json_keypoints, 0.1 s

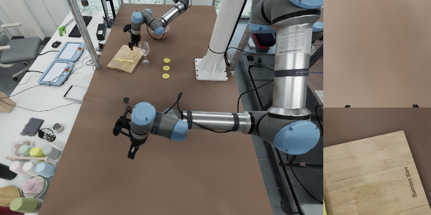R 673 -169 89, 22 -14 -97, -50 -86 1, 69. L 505 823 262, 21 1 -98, -25 -97 -6, 88. Camera 373 1104 1015, 2 -56 -83, -100 -4 0
{"right": {"points": [645.7, -152.3, 204.3, 695.2, -130.0, 88.3, 650.0, -207.3, 88.7]}, "left": {"points": [480.5, 822.0, 379.2, 491.5, 771.5, 258.3, 518.7, 875.3, 265.2]}}

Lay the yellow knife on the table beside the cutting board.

{"right": {"points": [666.5, -57.9, 209.5, 719.5, -39.9, 94.2, 668.2, -113.6, 94.1]}, "left": {"points": [480.5, 822.0, 379.3, 491.6, 771.4, 258.4, 518.8, 875.3, 265.3]}}
